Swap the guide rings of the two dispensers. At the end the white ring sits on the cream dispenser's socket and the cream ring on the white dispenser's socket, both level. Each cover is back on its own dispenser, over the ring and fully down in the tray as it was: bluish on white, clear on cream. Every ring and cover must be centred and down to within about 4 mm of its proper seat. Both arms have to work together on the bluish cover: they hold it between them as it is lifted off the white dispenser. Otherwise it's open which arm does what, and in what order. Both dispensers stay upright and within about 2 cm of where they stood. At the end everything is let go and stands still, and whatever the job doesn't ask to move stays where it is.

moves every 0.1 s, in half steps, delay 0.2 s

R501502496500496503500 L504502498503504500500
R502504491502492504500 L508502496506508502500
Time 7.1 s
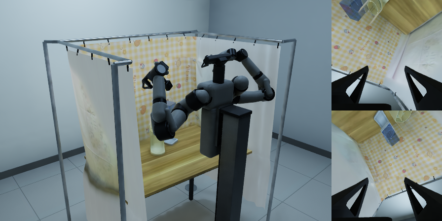C520 R566602719447562558415462464089e653634679 L474605641452563562452540422090e498636548

R503510484504486511500 L515508494512516502500
R502516478504480514500 L521514494516520500500
R502526473503472518500 L526522493523528498500
R500530469502466523500e487570460 L531524494525536498500e544572510
R492538470501460527500e477576465 L528532500528540498500e537574518
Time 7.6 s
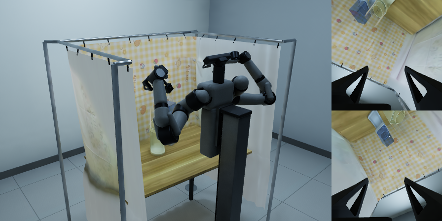C520 R567603715435555552424456452089e653640675 L478607640460556572442546433090e503641547

R483532470503454531500 L532524509533544499500
R469536474500452528500 L530532523529548496500
R460540479497452526500 L526536535526550493500
R449538486495454522500 L521532546522546492500
R445534493493456518500 L514528551519544490500
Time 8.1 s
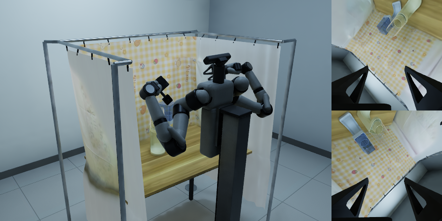C520 R562614709409537520460440430089e647655670 L485617644497539592426562472090e509656552

R438534500493460512500e461514553 L510528560512540489500e450514550
R434532504489464509500e460506558 L503528565509536489500e446504552
R429534513487466503500 L493530570502532488500
R425534521486468498500 L491530576497532487500
R420532527484472492500 L485526584490528487500
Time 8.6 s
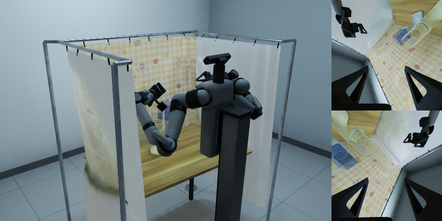C520 R546626708405526481494429430089e636661682 L488628660535527590431573505090e498662565

R416534529482474485500 L481528588485526487500
R418532533485480474500 L475524586479518490500
R424530535486484467500 L470518582477512494500
R436524535490492463500e470380579 L469512571474506497500
R444520536491498461500e468376567 L467510564472500500500e444404542
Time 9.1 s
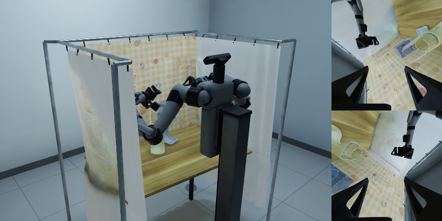C520 R525638714417532453498416445089e623652701 L485639681558532575445583507090e482654581

R457512529492502462500 L466508553472496502500e453400531
R460510529492506462500 L467504546472494502500
R467512524493508458500 L468500541469490503500
R467512527495514456500 L471500538466486500500
R470506517495518456487 L469494534465482502487
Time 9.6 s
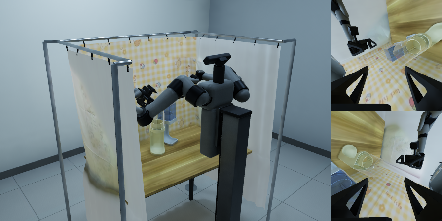C520 R512647720434553447467416457089e614626714 L479646695559550564448584483090e471633591

R476508514493522455487 L469496531463480500487
R485512508493530455484 L472496524463478500485
R491512505493534458492 L478496523463476498492
R500512497491538464486 L485498518464474496486
R507514501490542468491 L483500517466474497491
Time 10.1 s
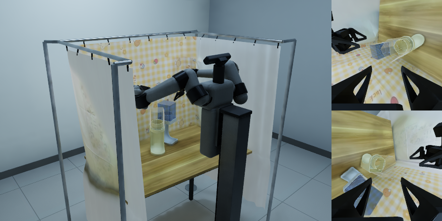C520 R506653724449572453429434476069e607608715 L471650701550570551456571445070e468614599

R514518496488546474487 L485504511468474494488
R514518493488550480493e547478484 L488508511470474493493e503492513
R512514492488552493492e551482483 L491512511471476491492e501502514
R511512491486552501500 L497516513475478489500
R515522494485554506500 L499516517481482489500
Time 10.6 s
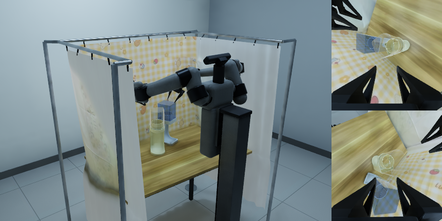C520 R508658723450580465413453516049e615600712 L467654703542583538476550417049e469607603

R508516494485554511500 L494518516481482489500
R504510495486552517500 L495516522483484489500
R504514495486548520500 L499514526486486488500
R501518496487548525500e528524495 L500516528490486487500
R500518494485546527500e523534498 L500516528492488488500
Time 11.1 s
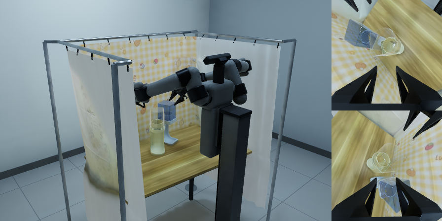C520 R509662722430570484437451560046e624597708 L464660706544585529496534406046e470609608

R498518493484542528500 L497516529493490489500
R497516500487538528500 L498516530495490488500
R497514497490528521500 L501514524496494489500
R496512492492520516500 L502512520496496492500
R494502492494514513500 L503508515500498494500
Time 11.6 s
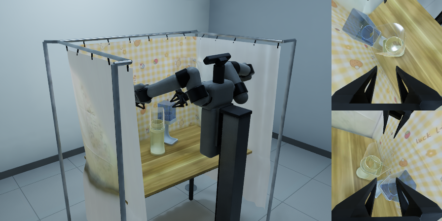C520 R509665723414550508477448582046e628604708 L463665712548583527509527404046e471613615

R493504489494510510500 L504504514498498496500
R494500492495504506500 L501502508
R495500491 L500500506
R496498492
R498498493
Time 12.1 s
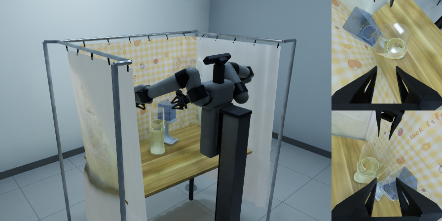C520 R508667723412544516490449586046e627608708 L463667714552581527512524404046e472615619

R497498495
R498498493
R498498493
R497498495
R498498493
R498498493
R498498493
R498498493
R497498495
R497500495
R498500496
hold
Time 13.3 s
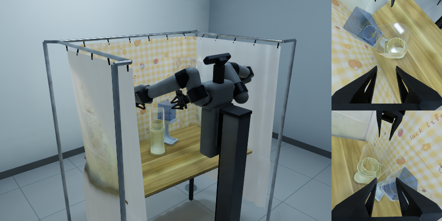C520 R508667722411544515490450586046e627608708 L463666714551582527512524404046e473615620

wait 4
R497506497 L500508500
R496514499 L502516501
R494534500 L503536503
R493552505 L505550504
R486572501 L510570503
R480582496 L516582506501500498500
R468572494e477588502 L529572506
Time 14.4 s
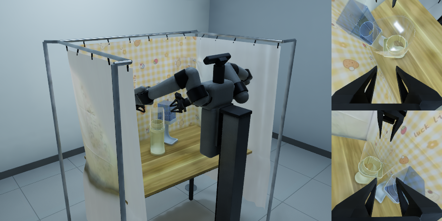C520 R506674721411544514490450586046e625614709 L463674715551582527512524404046e473618621

R458556494e477588496 L539558506
R460534492 L537532505
R466520490 L533512507
R477508499 L526502503
R482502503 L514500499
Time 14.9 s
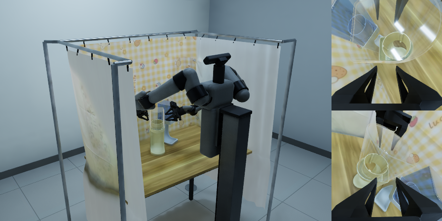C520 R498687719411543514490451587046e619631710 L469687716551582527511525404046e475624622

R487502503e498520496 L511500499
R493500502e501518496 L513500500
R497502500 L517500501
L517500501
L517500501
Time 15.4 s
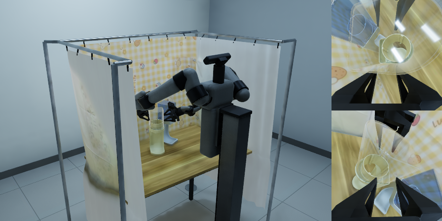C520 R495688720411543515490451586046e617634709 L470687716549582528513525404046e474624621

L517500501
L517500501
L517500501
R498492499 L517490501
R498482499 L517480501
R496464499 L516466503
R493450499 L513454503
R487436500505496504500e509492502 L512444505
R487434503505496504500e510496501 L512442505
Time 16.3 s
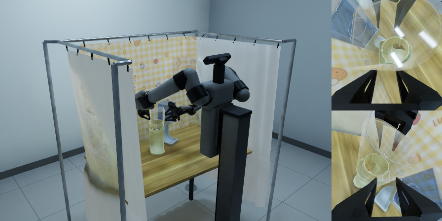C520 R496686720412545515490451587046e618633709 L471685716550582527513524404046e474622620

R490426497 L517432501
R492418494 L520422498
R492424475502490504500 L522436474503496497500e485472446
R493440455502482504500 L524452450504488498500e483470415
R498458441500478503500 L525472432504486495500
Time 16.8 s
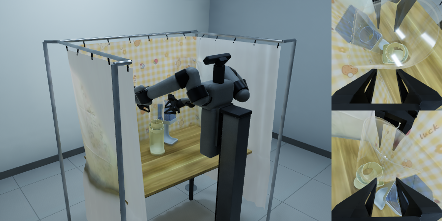C520 R496672719412545514489451586046e621628710 L470670715549583528515524404046e472615615

R495470456500486503500 L522492455500494494500
R493482458502486504500 L522500458500492497500
R496494449503482503500 L528504448503488497500
R496494434502478504500 L529508428501486496500
R493488452500484506500 L524502452501490496500
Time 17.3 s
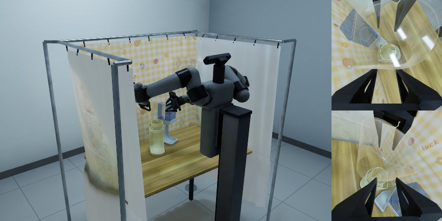C520 R497668709411546504479451585046e622624710 L472666702544583535526525407046e470607598

R494496454500484506500 L526510457501492496500
R494506448503482505500e490494502 L530518449503490497500
R496516436500480506500e487496503 L534526435501486496500
R492502460500486506500 L526512462502490494500e509494458
R490504463500486506500 L524512468504492495500e508500465
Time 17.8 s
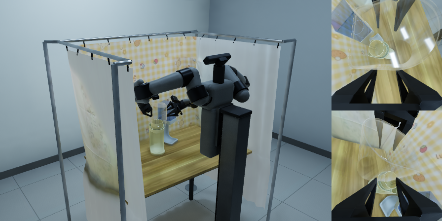C520 R498673697412546492467452581046e622624710 L474671686539583540538525411046e472600583

R490518453502484504500 L529530459504492495500
R495532438500482503500 L532548443500490494500
R492516454499486504500 L528532463500494494500
R491516461498488506500 L526530472503496497500
R491528458500486506500e480524499 L527540471504494498500
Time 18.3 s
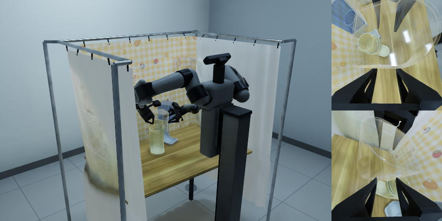C520 R499680688413546483459451577046e620628709 L476678675535583544547525416046e476598574

R492544447497484503500e480534496 L533558454501492496500
R491548451497486503500 L531562460501492493500
R489546457498486506500 L529558472502494494500
R491548458499488504500 L529560475502496494500
R491552461499490504500 L529566478502498494500
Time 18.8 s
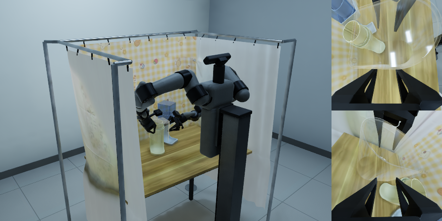C520 R499693681414546476453450573046e618635708 L478690665530583547555526420046e477599570

R487552466498490506500 L528568485504498495500
R489554470499492504500 L530566492
R489556475497494503500e489558473 L530566499502502494500e491560505
R485556480499496504500e489560470 L527568505504502495500e492566506
R490558478497496503500 L533570504502502494500
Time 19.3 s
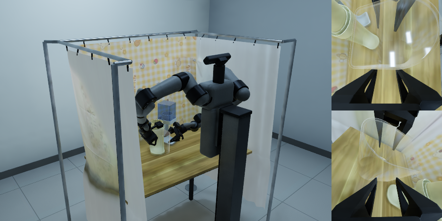C520 R499709675416546471449450570046e614645704 L479707659528583549559526423046e476607571

R492556475497496503500 L536570501501502493500
R486542483498496506500 L529554512502504494500
R482530487498496506500 L526542519505504494500
R480516486498498506500 L527528517507504495500
R482510485498498506500e491526482 L527522517507504495500
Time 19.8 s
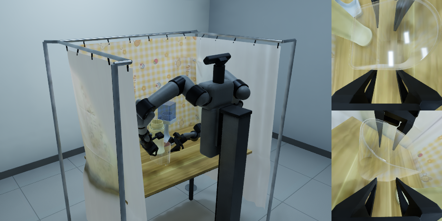C520 R500726674417546469447451569046e611656699 L480724657527584548559524423046e475619573

R483506483498498506500 L528518516505504494500
R484504484498496506500 L530516517505504494500
R483500486499496504500 L531512516505504494500
R482496485499496504500 L530508517505504494500
R480496486498496506500 L529506519505504494500e504526498
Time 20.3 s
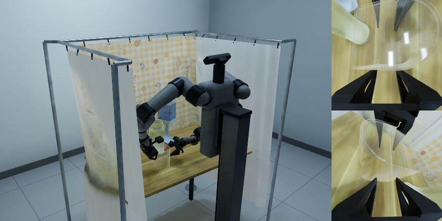C520 R500733674416546470448451570046e610660695 L479731657527584548559525423046e475625574

R482498485498496506500 L531508519507504495500e506528500
R484504482 L540512515504506493500
R489502483 L542508515505506491500
R489500483 L544504516505506491500
R488500477e493512489 L554504519506506490500e505520504
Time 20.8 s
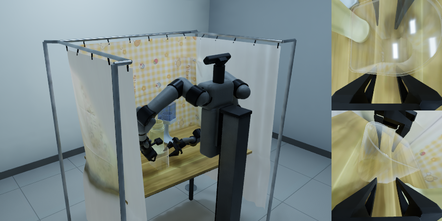C520 R498734674416544469448450569046e608662694 L477733658525584548559526424046e475628574

R490502484 L546502517505506491500
R491498482 L544500516503504490500
R493498481 L544500516503504490500
R491498482 L544500516505506491500
R491498482 L544500516505506491500
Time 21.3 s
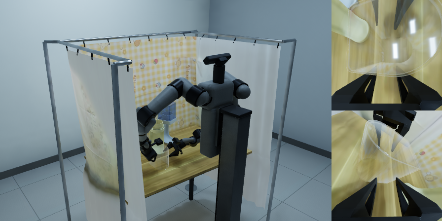C520 R498734674415544470449450570046e608662694 L477734658525584549559527424046e475628574

R491496482 L544500516503504490500
R491498482 L545500514503504490500
R493496481 L545500514505506491500
R493498481 L544500516505506491500
R491496482 L544500516503504490500
R506496492 L532498506503504490500
R519494503 L518496494505504491500
R529492512 L504496485504504493500
R530492520 L479498475
R521486518 L468490479
R513480516 L468484486
R507452516 L470460501498498499500
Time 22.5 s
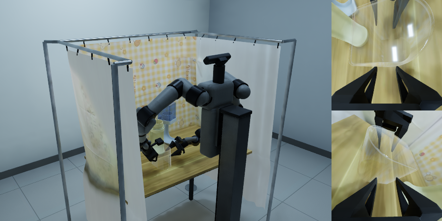C520 R502733675416542467448450569046e612660695 L479733656531581550558526422046e475628574

R509434518 L458436512500496497500
R514408533e546444526 L449406536501492496500
R518396547505500497500e552432528 L449394551498488493500
R520390561506500492500 L462390573498484490500
R523394569510496485500 L472390583498482490500e493480505
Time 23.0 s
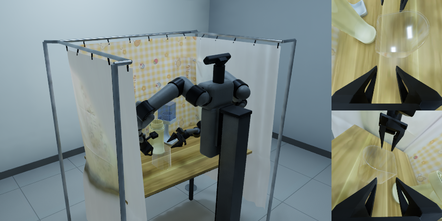C520 R504715678415541467448450570046e619650700 L472720659533581549562521425046e474621573

R520394582514494483500 L489396595497482487500e491496514
R517396592515494482500e528402523 L504408595499482483500
R516404605515494479500e521410515 L521424596495482481500
R518410606515492479500 L523414610499484483500
R517422613516492477500 L524402624500486487508
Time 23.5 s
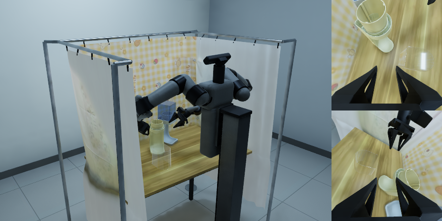C520 R508688695422553466440452564046e626627708 L467697680533579552576510436046e472617578

R514426624516492477500 L529414618500486487508
R513432628515494479506 L536424616499488489507e495536590
R511440627513494482506 L539428616499490492500e502536598
R507448626511494483507e467512517 L553434615502498494500
R503454628510494485500e456528521 L555440609
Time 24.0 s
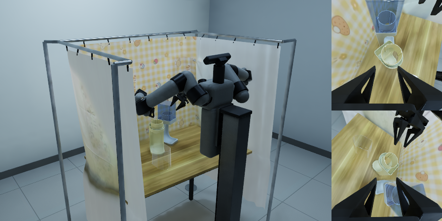C520 R512670724437571468427459554049e625613711 L474677708534577554585500447055e470623596

R501468626506494492500 L553454586
R504490623502498494500 L557466566
R498496611 L540488536
R492494597 L523498516
R490504568 L505502504
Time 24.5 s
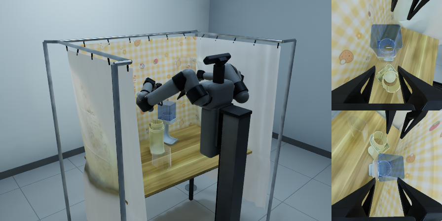C520 R514662757444577470422463550054e613619715 L488666729537575555584498446055e473626616

R491516545
R490518521
R491518511
R496508505
R502500504
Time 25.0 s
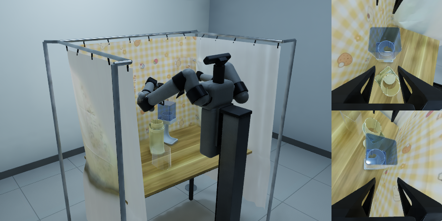C520 R513665770444577470422462549054e598623717 L489666731536575555585498447055e473626618

R503496503
R505496504
R503496503
R503496503
R503496503
R502498504
R502498504
R503498503
R505498504
R502498504
hold
R503498503
R505498504
R502498504
hold
R503498503
R505498504
R502498504
hold
R503498503
R503496503
R502498504
R502498504
R503498503
R505498504
R502498504e490470502
R502498504e479442500
R502490510e467432499
R498478514e457436495
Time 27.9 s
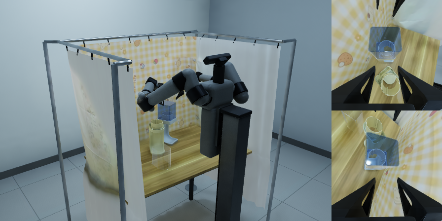C520 R512668769446578468420464548054e595621717 L489667731535576555585499447055e473626618

R494476510e445446491
R487482503e436458486
R487486503e430470483
R489486504e428478484
R490490497e437478489
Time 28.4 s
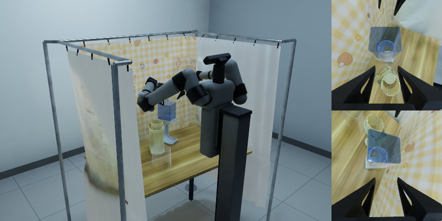C520 R514667771445578470421464549054e584608715 L489667731535576555585499447055e473626618

R492498494e460478495
R495502493e483480504
R498504496e499484507
R502508494e509488508
R500506494
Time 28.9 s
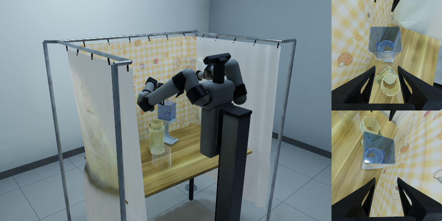C520 R512664772443577471422461549054e574603713 L489667731535576555585499447055e473626618

R502508491
R500504494
R503504497
R503504497
hold
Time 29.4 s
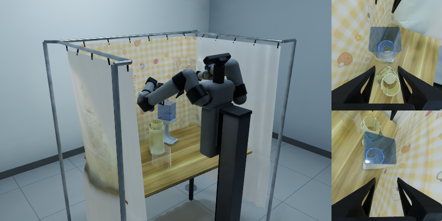C520 R512665771444577471422461549054e574602713 L489667731535576555585499447055e473626618

hold
hold
R501502498
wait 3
Re498508499
Re501516496
Re517524499
R504494508e550528505
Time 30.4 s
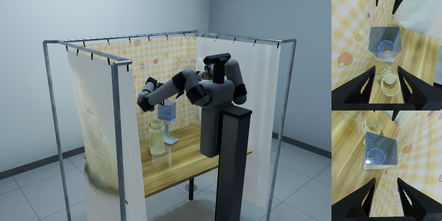C520 R512666770445578469420463548054e574602713 L489667731535576555585499447055e473626618

R505496509e578528516
R507502501e561518514
R515510504
R509504511
R500498506
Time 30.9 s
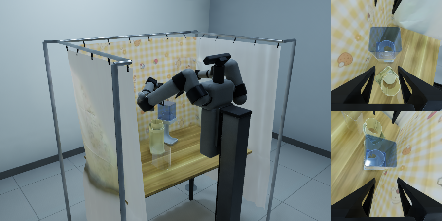C520 R512665770445578469420462547054e582606714 L489667731535576555585499447055e473626618

R502500504
R502498504
R502500504
R500498506
R500498506
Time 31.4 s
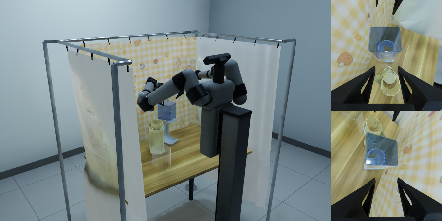C520 R512666770445578469420463548054e582607714 L489667731535576555585499447055e473626618

R500498506
R500496506
R500496506
R500498506
R500498506
R500496506
R500496506
R500498506
R500498506
R500498506
R500496506
R499496504
R500498506
R500498506
R500498506
R500498506
R500498506
R502500504
R503500505
R502506504 L500508500
R500514503 L502514501
R500536503 L500534503500498500500
R500552503499500502500 L505548507
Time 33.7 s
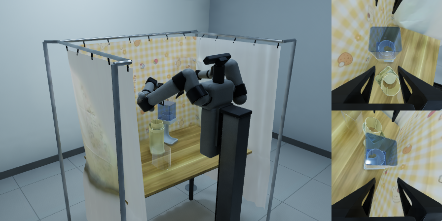C520 R512666770445578470421462548054e582607714 L489667731535576555585499447055e474627619

R494572495 L508574509498496499500
R494590485 L511586512
R485586472 L521576525
R479568466 L527566536
R479534475 L526534537
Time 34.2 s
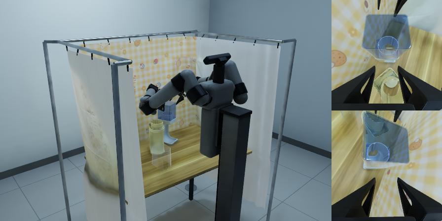C520 R512680769445578470420463548054e582616715 L490680733533576556586500449055e476632621

R483504486 L525514529
R485488496 L515504520
R489486501 L508504515
R493490502 L505504509
R493492499 L506502508
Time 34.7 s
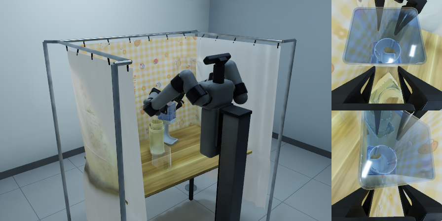C520 R509688763446578468420464547054e580618714 L494687740533576556586500449055e480636627

R492492501 L508500506
R492492501 L506500505
R491494498 L506500505
R491494498 L506500505
R490492499 L506500505
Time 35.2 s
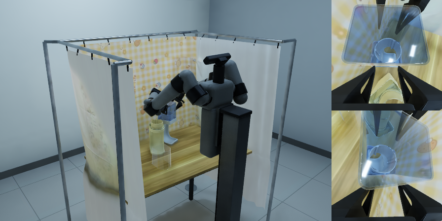C520 R509688763446579470420464548054e580617714 L495687740533576556586499449056e481636628

R490494499 L506500505
R491494498 L506500505
R491494498 L506500505
R490494497 L506500502
R490494497 L506500502
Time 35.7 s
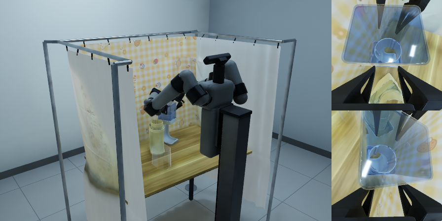C520 R509688764446579470420464548054e580616714 L495687741533576556586499449056e481636628

R490494497 L506498502
R488494495 L506498505
R487484494 L506490505
R487474494 L508480506
R485458493 L509464508
R484446494500498506500 L512450510
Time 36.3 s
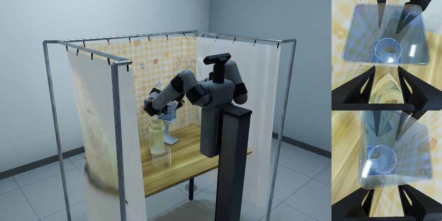C520 R510688763446579470420465549054e581615714 L494687740533577555586499450056e481636628

R483438496502498507500 L515436513
R480438493500498506500 L513432513
R481424489 L518422510
R482412485500496506500 L520408507504504495500
R503418471500496506500 L545416493504504495500
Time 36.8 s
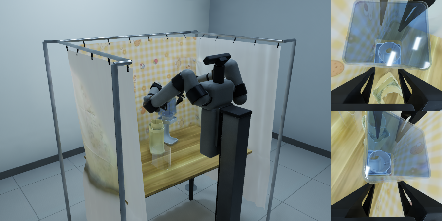C520 R510677764446579471421464550054e586608714 L494678741531578555587500451056e480632629

R522438455500496506500 L562434479505504497500
R527454452500496506500 L567454476505506497500
R528474448499496504500 L570474473504506495500
R529488441498496506500 L569488467504504495500e506542490
R533492439498496506500 L571494465504504495500e509548489
